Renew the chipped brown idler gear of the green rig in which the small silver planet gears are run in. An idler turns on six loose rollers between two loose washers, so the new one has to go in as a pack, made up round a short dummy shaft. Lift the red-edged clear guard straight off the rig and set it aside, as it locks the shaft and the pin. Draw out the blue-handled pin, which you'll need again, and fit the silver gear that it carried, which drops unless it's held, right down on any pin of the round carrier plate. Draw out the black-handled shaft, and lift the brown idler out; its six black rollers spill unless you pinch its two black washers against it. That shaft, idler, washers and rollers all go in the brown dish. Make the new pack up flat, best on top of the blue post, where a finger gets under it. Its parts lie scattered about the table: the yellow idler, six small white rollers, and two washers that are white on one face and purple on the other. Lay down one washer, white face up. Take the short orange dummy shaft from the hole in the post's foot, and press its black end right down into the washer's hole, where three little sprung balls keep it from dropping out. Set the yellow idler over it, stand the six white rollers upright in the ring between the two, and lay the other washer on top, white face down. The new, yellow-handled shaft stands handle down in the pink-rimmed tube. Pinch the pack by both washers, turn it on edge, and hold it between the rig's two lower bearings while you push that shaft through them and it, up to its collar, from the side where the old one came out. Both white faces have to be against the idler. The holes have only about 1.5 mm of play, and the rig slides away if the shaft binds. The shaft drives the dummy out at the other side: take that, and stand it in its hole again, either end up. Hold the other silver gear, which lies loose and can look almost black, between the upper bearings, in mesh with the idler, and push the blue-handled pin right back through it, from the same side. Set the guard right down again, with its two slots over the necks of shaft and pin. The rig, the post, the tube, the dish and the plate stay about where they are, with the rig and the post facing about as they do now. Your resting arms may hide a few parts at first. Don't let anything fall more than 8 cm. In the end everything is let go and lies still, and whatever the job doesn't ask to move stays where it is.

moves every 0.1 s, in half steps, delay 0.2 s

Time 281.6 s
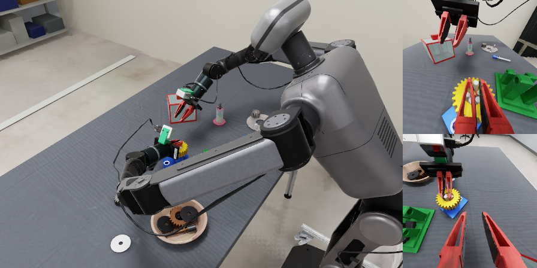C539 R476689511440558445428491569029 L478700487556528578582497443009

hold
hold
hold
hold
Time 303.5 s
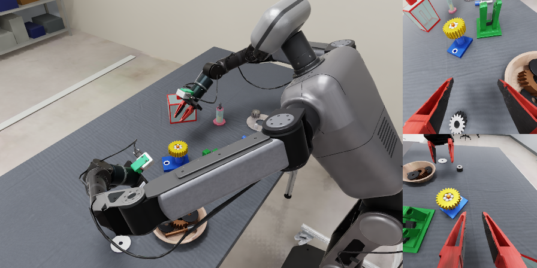C539 R476689511440558445428491569029 L453704440545571555563518425078

L450552369463516534500
L442546353459514534500
L440536353459510534500
L446524365461508532500
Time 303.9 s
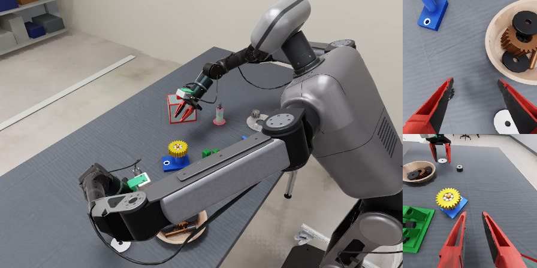C539 R476689511440558445428491569029 L444714415530591528548511413078

L456514390468506523500
L475506430481504514500
L491502469492500505500
L501502488
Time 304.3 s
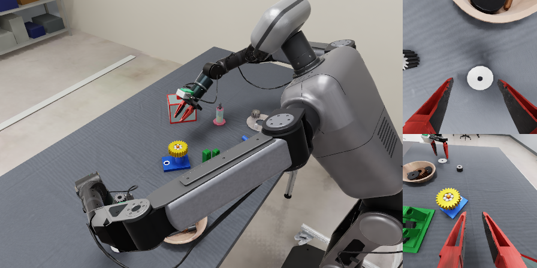C539 R476689511440558445428491569029 L435717396514599508542501409078

L504502496
L504502496
L502502496
L502502496
L502502498
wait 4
L500520500
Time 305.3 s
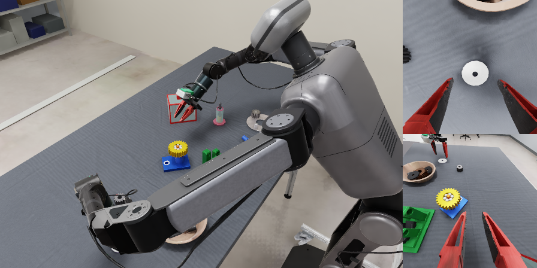C539 R476689511440558445428491569029 L434718393513599505542499409078

L502556504
L505568506500502500500
L509544511
L507516509
L501504506
